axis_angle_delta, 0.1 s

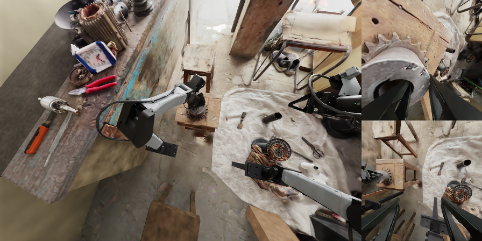R 277 -267 280, 36 29 -89, 9 -96 -28, 81. L 311 110 82, 20 -39 -90, 38 -81 44, 34. Camera 19 104 683, 26 17 -95, 23 -97 -11

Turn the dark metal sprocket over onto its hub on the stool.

right position: 0.6 4.3 -1.6; rotation: 0.94 0.31 0.17 9.9; gripper: 8.0
left position: -0.9 1.9 1.7; rotation: -0.95 -0.32 0.06 6.8; gripper: 0.0
